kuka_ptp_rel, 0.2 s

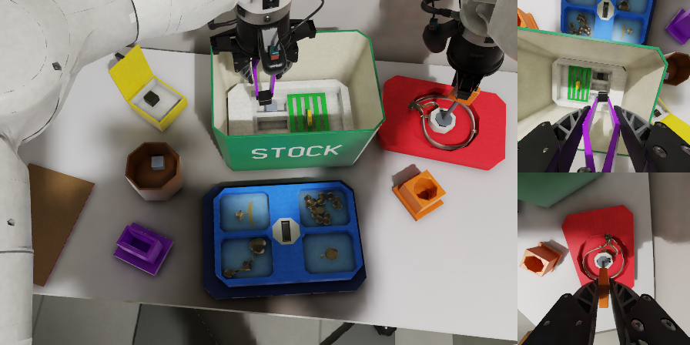R joints 10 -73 -55 -39 49 25 69, 555 -296 117, -5 -15 -99, 96 -30 0, 13. L joints -14 -80 28 -58 -16 -32 -73, 523 44 175, 0 0 -100, -28 96 0, 39. Camera 88 12 787, 39 4 -92, 9 -100 0

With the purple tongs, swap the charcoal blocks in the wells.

R: GRIP(0.0)
L: PTP_REL {A1 4.81, A2 -2.74, A3 1.42, A4 2.74, A5 5.67, A6 -3.53, A7 5.53}
L: GRIP(33.4)
